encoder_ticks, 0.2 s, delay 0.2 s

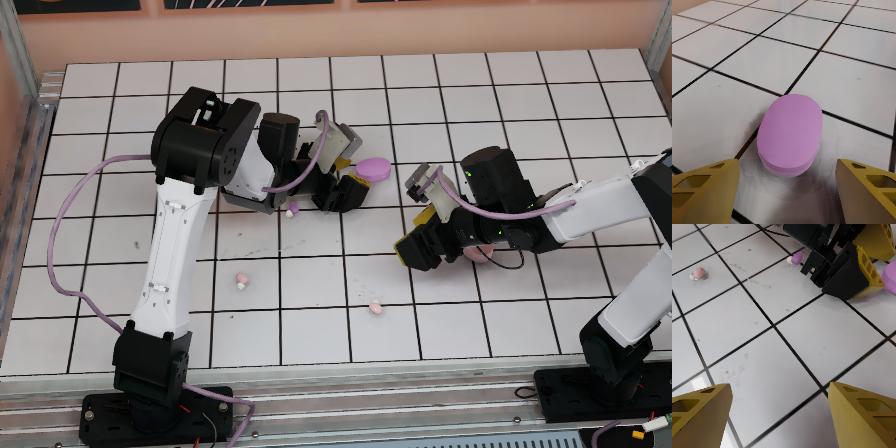R joints 38 76 24 14 -16 -6, 237 -60 89, 42 69 -59, 81 -57 -9, 60. L joints -24 130 62 39 34 18, 435 8 22, 42 -81 -41, -89 -46 -1, 54. Camera -672 116 1124, 67 -5 -74, -7 -100 0
2479,2909,2326,2202,1864,1979,60,1770,3529,2748,2494,2439,2254,54

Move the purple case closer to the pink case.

2479,2909,2326,2200,1864,1979,62,1763,3553,2774,2480,2431,2252,54
